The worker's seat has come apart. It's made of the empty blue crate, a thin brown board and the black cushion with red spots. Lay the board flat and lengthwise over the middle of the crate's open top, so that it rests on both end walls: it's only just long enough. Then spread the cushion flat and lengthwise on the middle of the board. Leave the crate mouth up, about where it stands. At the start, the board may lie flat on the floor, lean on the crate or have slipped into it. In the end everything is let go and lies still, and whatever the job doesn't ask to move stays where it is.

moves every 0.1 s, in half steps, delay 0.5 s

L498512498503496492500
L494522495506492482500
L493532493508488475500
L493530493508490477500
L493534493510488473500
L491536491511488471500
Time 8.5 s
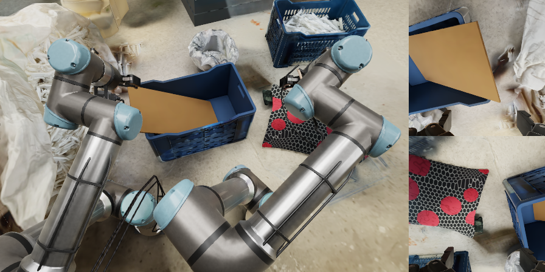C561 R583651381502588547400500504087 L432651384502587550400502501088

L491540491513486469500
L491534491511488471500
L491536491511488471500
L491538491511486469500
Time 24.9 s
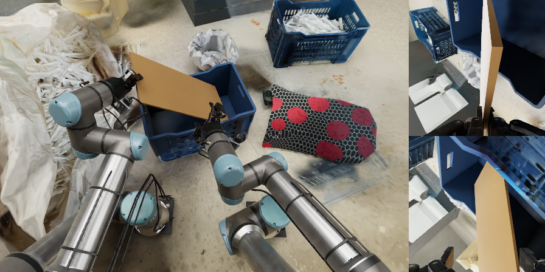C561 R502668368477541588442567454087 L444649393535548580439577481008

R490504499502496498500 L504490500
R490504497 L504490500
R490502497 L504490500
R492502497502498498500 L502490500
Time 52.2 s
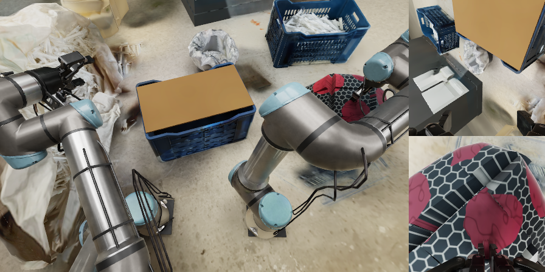C561 R658687397499600509420504441009 L415623377535548581439577481088

R464336477524480500490
R460320476526478502490
R468360481520482502490
R468356481520482502490
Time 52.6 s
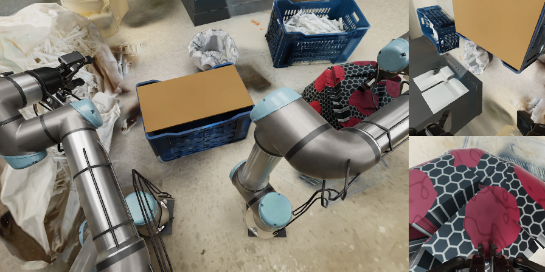C561 R654667395497598518425510435009 L415623377535548581439577481088

R466350481522482502490
R464336479524480502490
R460320476526478502490
R468360481520482502490
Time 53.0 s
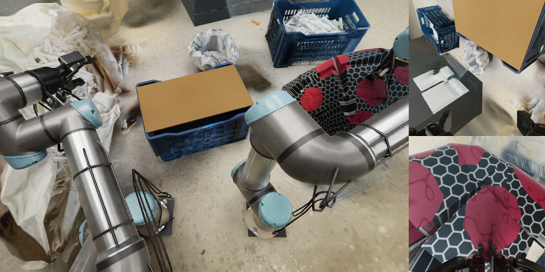C561 R650648392495596527430516431009 L415623377535548581439577481088

R468356481522482502490
R470366481520482502490
R470362481520482502490
R475382484518486502490
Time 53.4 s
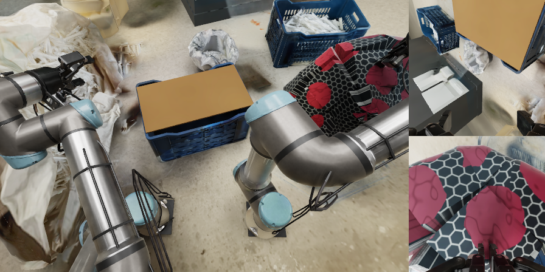C561 R646630390492593535435522427009 L415623377535548581439577481088

R479404488514488501490
R487438493510492501490
R492464495506496501490
R498482498
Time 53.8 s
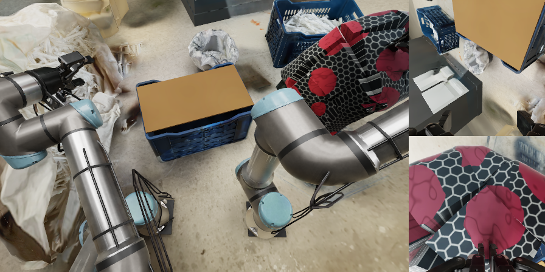C561 R642612387489590542441528424009 L415623377535548581439577481088

R500492500
R502498500
hold
hold
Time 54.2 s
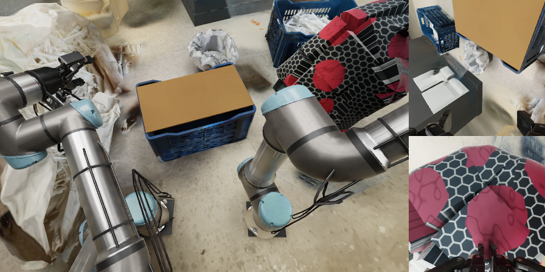C561 R639599386486587547445533423009 L415623377535548581439577481088

hold
hold
hold
hold
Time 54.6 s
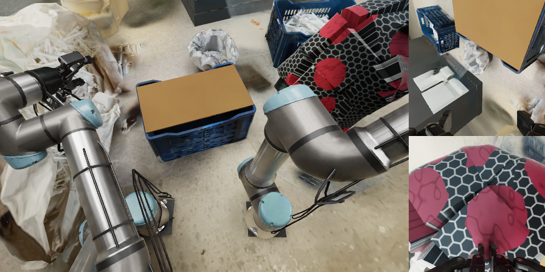C561 R638598386486587548445534423009 L415623377535548581439577481088

hold
hold
hold
hold
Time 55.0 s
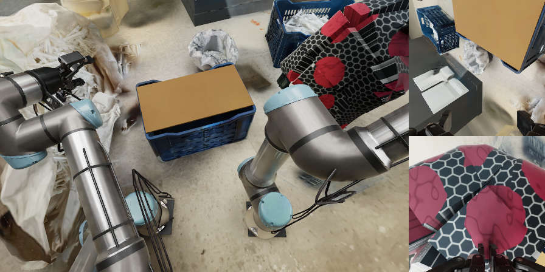C561 R639598386486586548445534423009 L415623377535548581439577481088

hold
hold
hold
hold
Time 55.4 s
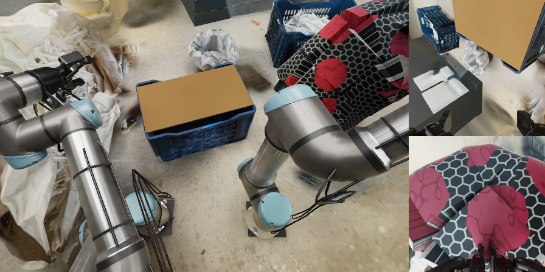C561 R639598386486586548445534423009 L415623377535548581439577481088

hold
hold
hold
hold
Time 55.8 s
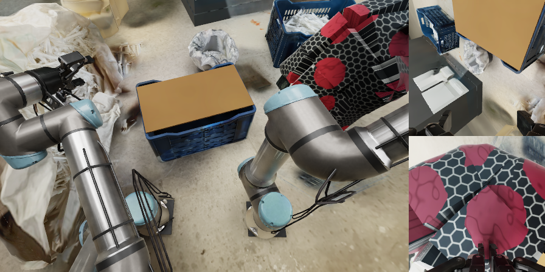C561 R639598386486586548445534423009 L415623377535548581439577481088

hold
hold
hold
hold
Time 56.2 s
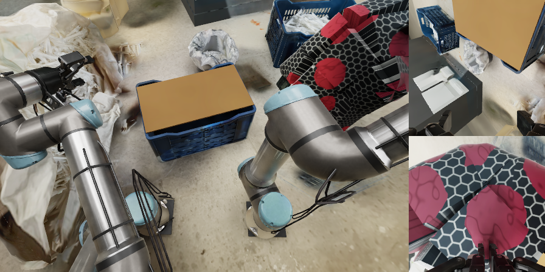C561 R639598386486586548445534423009 L415623377535548581439577481088

hold
hold
hold
hold
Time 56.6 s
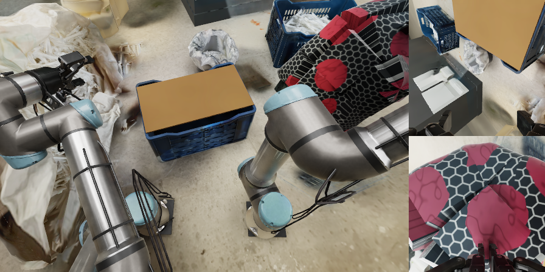C561 R639598386486586548445534423009 L415623377535548581439577481088

hold
hold
hold
hold
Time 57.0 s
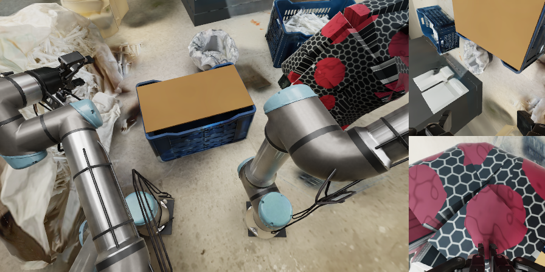C561 R639598386486586548445534423009 L415623377535548581439577481088

hold
R496500504
R485504515498498500490
R465508533494498501490
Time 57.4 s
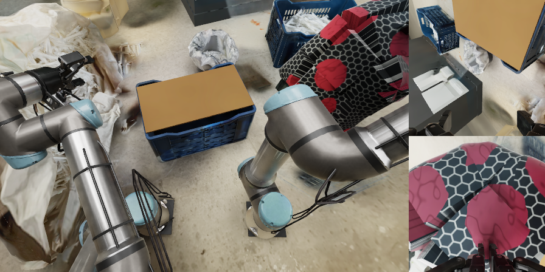C561 R639598386486586548445534423009 L415623377535548581439577481088

R439512553490496501490
R411516574486496501490
R383522594484494499490
R354524610482494496490
R325526619482494494490
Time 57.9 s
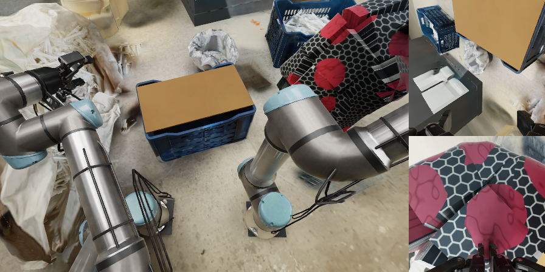C561 R638598386486587548445534423009 L415623377535548581439577481088

R294526624485496493490
R264524624487496491490
R311516594491498493490
R289514588493500491490
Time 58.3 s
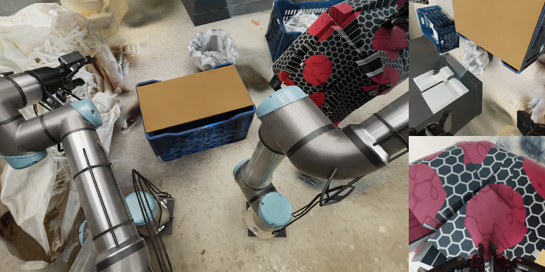C561 R628599394485589543447530421009 L415623377535548581439577481088

R268512578497500492490
R230510575499502490490
R280508555501500492490
R257504543505502492490
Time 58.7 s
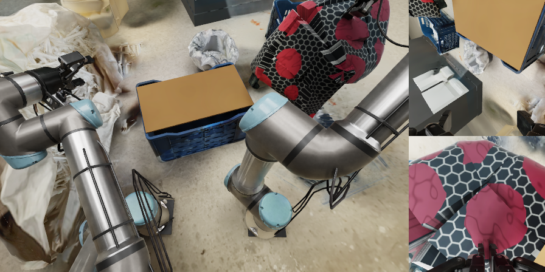C561 R605602409486592537449525418009 L415623377535548581439577481088

R239500527508502495490
R290500518508502497490
R265496503512502499490
R248494486514502501490
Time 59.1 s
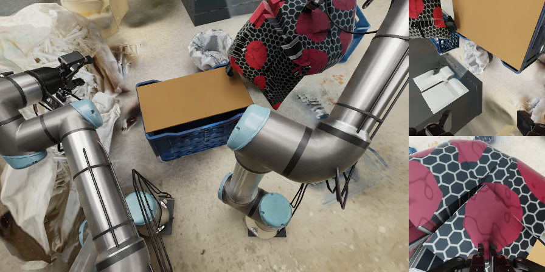C561 R578604419489593535450525417009 L415623377535548581439577481088

R299494484512502501490
R278492468514502503490
R271490454515504507490
R256488438517504510490
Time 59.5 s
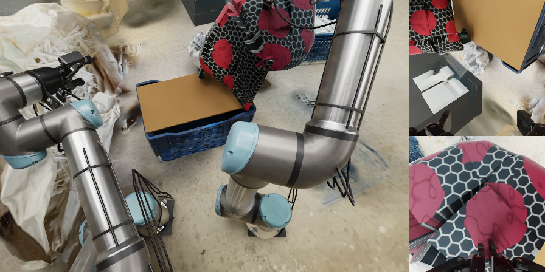C561 R549604424492593537451528418009 L415623377535548581439577481088

R258486424519504512490
R274484418517502514490
R304486418515502513490
R344488428513500513490
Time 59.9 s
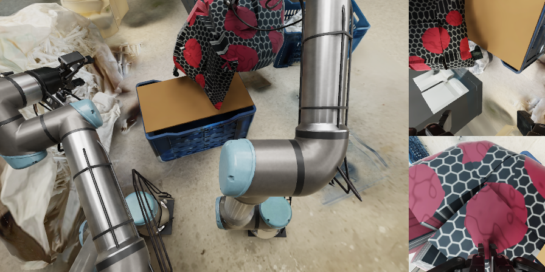C561 R523603422492591542450532420009 L415623377535548581439577481088

R387490444509500511490
R429494464505500507490
R460496478
R481498488
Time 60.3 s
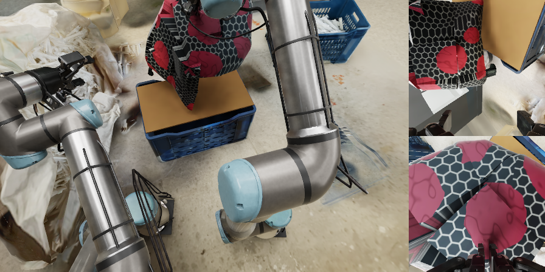C561 R494602414488587548447536423009 L415623377535548581439577481088

R492500495
hold
hold
hold
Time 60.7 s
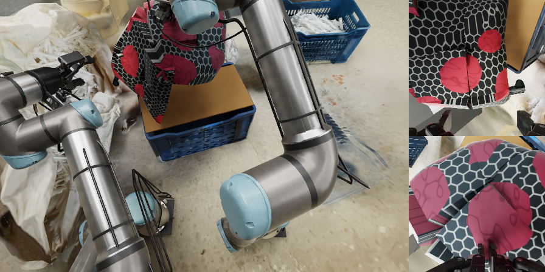C561 R478600407484584552446536424009 L415623377535548581439577481088

R515532513492500495490
R551604535469502485490
R604692551440502473490
R598680547442502475490
